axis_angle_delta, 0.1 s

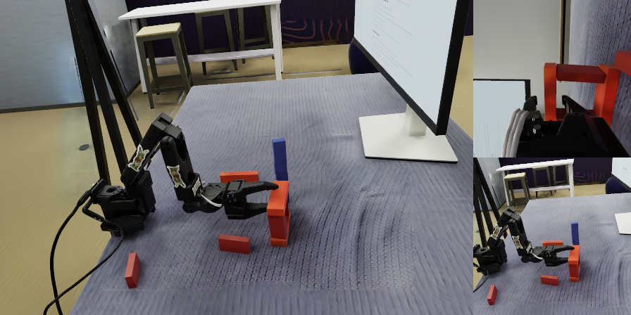R 290 1 76, 100 0 3, 3 -1 -100, 32. Camera 385 -541 483, -23 84 -50, 97 20 -12

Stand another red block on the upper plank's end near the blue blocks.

position: -2.1 -0.3 -0.1; rotation: 0.29 0.96 0.00 3.0; gripper: 3.3
